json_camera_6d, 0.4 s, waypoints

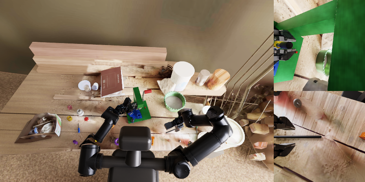R 333 324 1267, -2 56 83, -36 -78 52, 35. L -3 131 1329, 75 -15 64, 54 71 -46, 19. Camera 1276, 2 -56 -83
{"right": {"position": [0.333, 0.324, 1.267], "rotation": [-0.932, 0.290, -0.219, -0.363, -0.775, 0.517], "gripper": 0.035}, "left": {"position": [-0.003, 0.131, 1.329], "rotation": [0.386, -0.691, -0.611, 0.537, 0.707, -0.459], "gripper": 0.019}}

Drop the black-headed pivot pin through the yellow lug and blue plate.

{"right": {"position": [0.333, 0.324, 1.267], "rotation": [-0.931, 0.290, -0.220, -0.364, -0.775, 0.517], "gripper": 0.034}, "left": {"position": [-0.002, 0.135, 1.336], "rotation": [0.390, -0.696, -0.603, 0.538, 0.704, -0.464], "gripper": 0.004}}
